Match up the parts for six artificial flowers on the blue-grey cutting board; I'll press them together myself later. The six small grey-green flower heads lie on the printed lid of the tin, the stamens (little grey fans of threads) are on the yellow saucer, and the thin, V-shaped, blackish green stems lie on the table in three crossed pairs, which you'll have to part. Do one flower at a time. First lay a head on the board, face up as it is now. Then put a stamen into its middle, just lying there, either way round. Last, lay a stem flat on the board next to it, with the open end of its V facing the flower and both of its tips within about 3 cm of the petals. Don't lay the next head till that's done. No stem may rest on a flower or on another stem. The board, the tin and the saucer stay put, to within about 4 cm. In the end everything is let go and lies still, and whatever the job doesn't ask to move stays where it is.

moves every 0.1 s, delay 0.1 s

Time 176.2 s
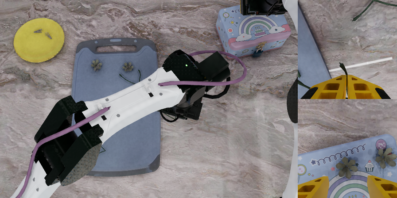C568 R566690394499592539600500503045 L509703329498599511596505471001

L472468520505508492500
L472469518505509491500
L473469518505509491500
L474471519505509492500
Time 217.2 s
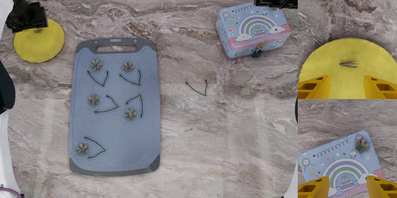C568 R572677391503590543600501490043 L409706393496598522598499520038

R514533517497501500500
R515533519498501500500
R514530519
R510528517500501500500
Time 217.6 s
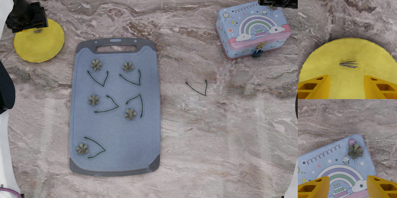C568 R576681393504591542599501488043 L409706393496598522598499520038

R505526515
R503527514
R502532511498500500500
R502535509497501500500
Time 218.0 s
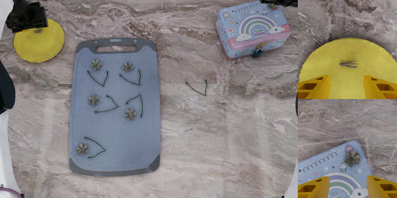C568 R577681396505589545599501487043 L409706393496598522598499520038

R501536508497501500500
R501535507496501500500
R501531506496501500500
R501528507497501499500
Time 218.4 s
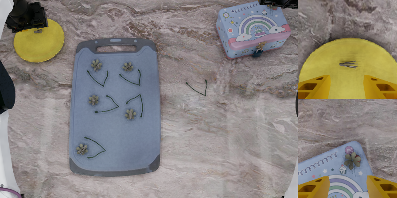C568 R577684396505589545599501487043 L409706393496598522598499520038

R501528507497501499500
R501528506496500500500
R502529505496500500500
R501527504496500500500
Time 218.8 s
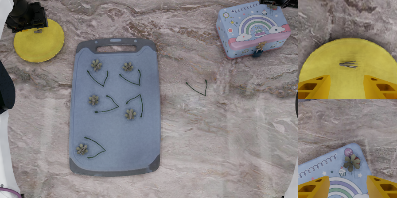C568 R577685397505589545599501486043 L409706393496598522598499520038

R500519503497500500500
R500509502
hold
R500497501
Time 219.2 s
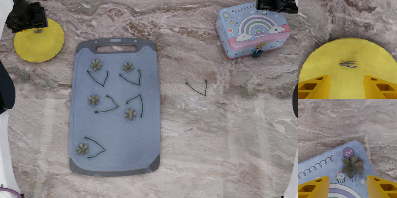C568 R577691398505591541599501486043 L409706393496598522598499520038

R500496501
R500497501
R500497501
R500497501
R500497501
R500497501
R500497501
R500497500
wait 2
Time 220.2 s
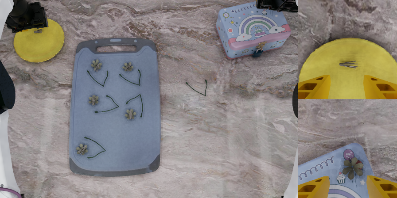C568 R577691398505590542599501486043 L409706393496598522598499520038

hold
R503505501 L501504508504500500500
R506508503 L502507515508501501500
R507509503 L502507516508501501500
R508512505 L501504515508501501500
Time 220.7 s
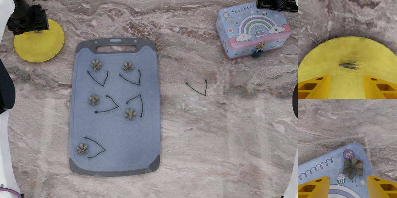C568 R577691398505591542599501486043 L409710393496598521598500520038

R508512506 L500500514508501501500
R508511506 L501503510506502501500
R507510506 L501501508505502501500
R507508506 L501497510505502501500
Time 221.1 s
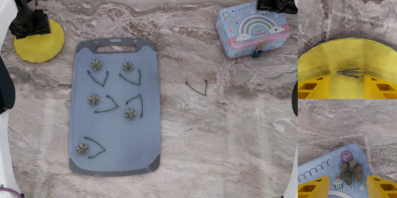C568 R578694399506591541599501485043 L409714393496598521598499519038

R507508506 L501499510505502501500
R506509506 L501502509504502501500
R506509506 L501503508504501501500
R505507505 L501503508503501501500
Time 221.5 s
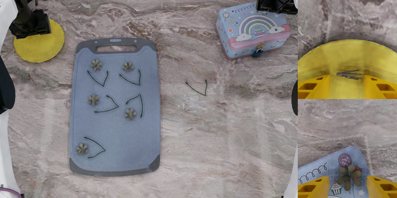C568 R579695400506591541599501485043 L409714393496597522598499519038

R505505504 L501503508503501501500
R505503504 L501503508503501501500
R505502504 L501503508503501501500
R505502503 L501503508503501501500
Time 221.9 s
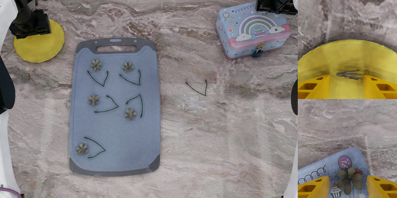C568 R579696400506591542599501485043 L409714393496597522598499519038

R505503502 L501503508503501501500
R504504502 L501504505
R502504501 L500505502
R499503501 L499505499
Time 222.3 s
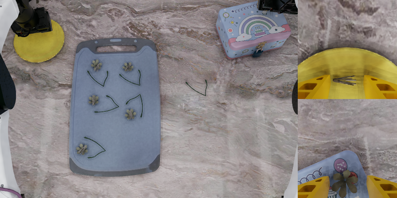C568 R581697401506591542599500485043 L410713396496597526598499518038

R497500500 L498505498
R497499500 L498505497
R497499500 L498505497
R498499500 L499504497
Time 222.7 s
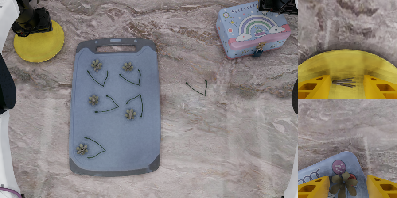C568 R581697401506591542599500485043 L410714396496596526598499518038

R498499499 L499503498
R498499499 L499503498
R498499499 L499503498
L500503498
L500503498
L500503498
L500503498
L500503498
L500502498
L500502498
R500500499500501500495 L500502498
R500500499500501500495 L500503498
R500500499500501500492 L499503498499500500495
R500500499500501500492 L499503498499500500495
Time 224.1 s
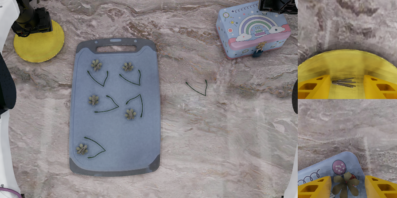C568 R581697401506590542599500485038 L410714396496596526598499518037

R501500499500501500492 L500503498499500500492
R501500499500501500492 L501502498499500500492
R501500499500501500492 L500503498499500500492
R500499499500501500495 L499503497499500499492
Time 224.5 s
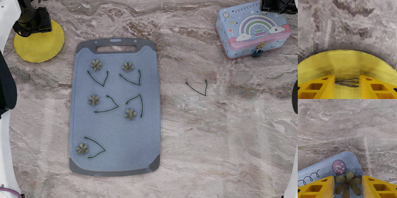C568 R581697401506591542599500485032 L411714396496596526599499517027

R500490497500500500506 L498503497499500499492
R500482494 L498503497499500500492
R495469487500498500500 L498498496499500500495
R489457481500495500500 L498494494499500499495
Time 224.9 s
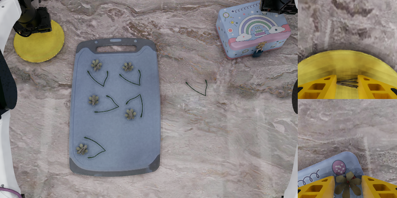C568 R581697401506591542599500485031 L411714396496596526599499517024

R487449477500494500500 L498491493499500499506
R479452470500492500500 L499483491
R470463464499490500500 L499474490
R463474459498488500500 L500466487
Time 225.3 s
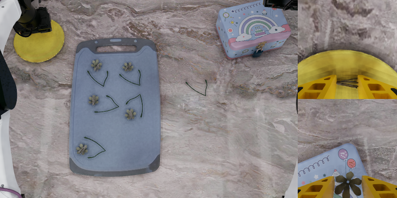C568 R579686396505590544599500487031 L411714396496596527599499517024

R471481472499490500500 L499466487
R472484476501491500500 L500459486
R472487477502491500500 L500450487
R467489470502491500500 L500442488
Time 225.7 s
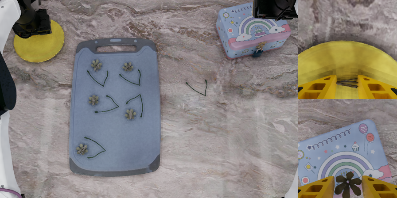C568 R570684385502592540600500495031 L411714393496597523599500517024

R471484481504492500500 L500442493505500500500
R471480484506492500500 L500439498507500500500
R472481483507492500500 L499438502509500500500
R468485475505492500500 L499438503510499500500
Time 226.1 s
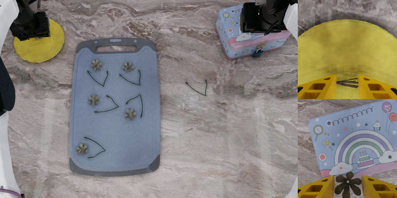C568 R561684377499592538600500502031 L412712389497599517599500517024

R474485482505493500500 L499439506511500500500
R473484484506494500500 L499440509512500500500
R473486482505495501500 L499443510512499500500
R469489475504494501500 L499445510512499500500
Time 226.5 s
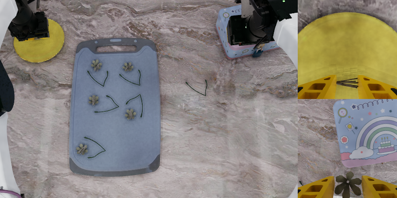C568 R552684369495592539599501510031 L412710387497599516599501517024

R475487482505495501500 L499445511512499500500
R476488482505495500500 L499445511512500500500
R475490482505496500500 L499448511512499500500
R471493476504495500500 L499457509510500500500
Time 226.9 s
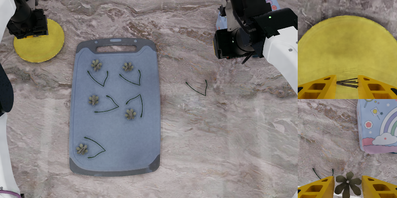C568 R543684361492592538598502517031 L412705388497598518599500517024

R477492482504496500500 L499472505507500500500
R479492483505497499500 L499490502
R478494483506497499500 L499503500
R473497477505496499500 L499508499
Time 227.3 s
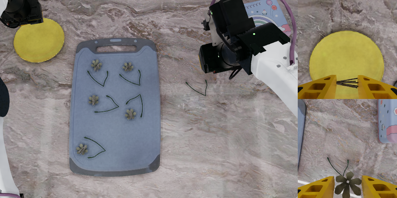C568 R534686353489592537597502524031 L412694390496596527599499517024

R478495483505497500500 L499508498
R479494485506497500500 L500508498
R479495484506498500500 L500508499
R474496478506496499500 L500508498
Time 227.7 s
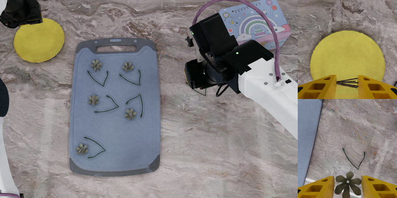C568 R525688345486592536595503530031 L411694390496596527599499517024

R478494484505497500500 L500507499
R479495485505498500500 L500506499
R479496485505498500500 L500504501
R475498479505497500500 L500504501
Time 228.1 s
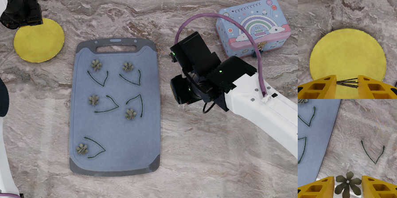C568 R517690337484592535593503536031 L411695389496597526599499517024

R479496483505497500500 L500504501
R479495484506498500500 L500504501
R478495484506498500500 L500503501
R473497479506497500500 L500503501
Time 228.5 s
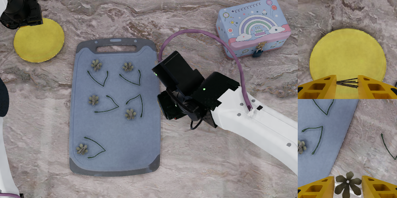C568 R509693329482592534591502542031 L411695389496597526599499517024

R479496484505497501500 L500503501
R480498485505498501500 L500503501
R478500484504498500500 L500503501
R473502479504497500500 L500503501
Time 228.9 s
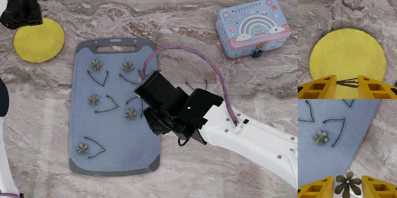C568 R501694321479592534588503547031 L411695389496597526599499517024

R477502484504497499500 L500503501
R478508487503498499500 L500502501
R477514487503498498500
R471519483503497498500
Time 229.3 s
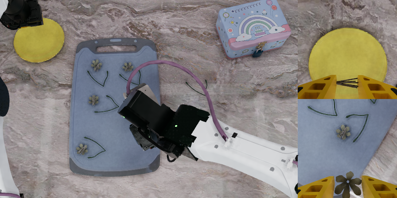C568 R493695314475591533585504552031 L411696389496597525599499517024

R476514487503497498500
R478520495504498499500
R479526502504498499500
R480528503504498499500
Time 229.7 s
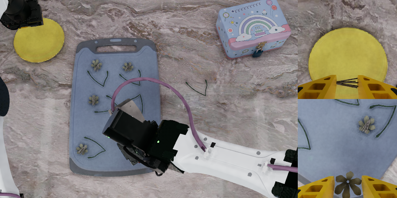C568 R485700308474591531582504557031 L411696389496597525599499517024

R485528504504498498500
R490524508504499499500
R494521511504499499500
R496522510504499498500
